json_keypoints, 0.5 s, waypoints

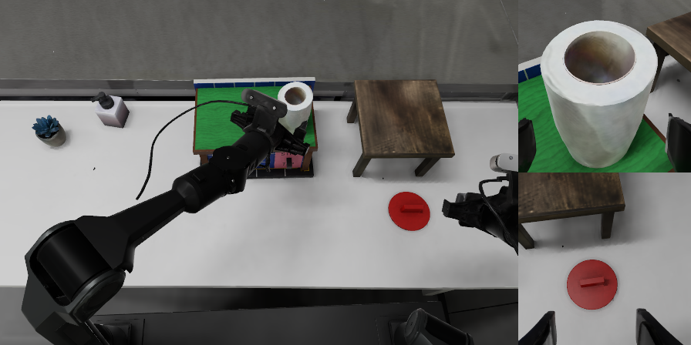R 202 -358 283, 59 -10 -80, -17 -99 0, 44. L 414 -53 219, 75 -45 -48, -51 -86 1, 80. Camera 3 5 849, 42 -1 -91, -2 -100 0
{"right": {"points": [131.3, -345.4, 378.5, 207.8, -326.0, 282.5, 197.1, -389.6, 282.7]}, "left": {"points": [324.0, 1.2, 276.7, 388.2, -96.1, 219.3, 439.6, -10.4, 218.4]}}

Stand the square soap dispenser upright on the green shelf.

{"right": {"points": [131.4, -345.4, 378.5, 207.8, -325.9, 282.4, 197.0, -389.8, 282.7]}, "left": {"points": [326.4, 50.0, 267.2, 387.6, -46.2, 204.4, 439.2, 40.4, 203.0]}}
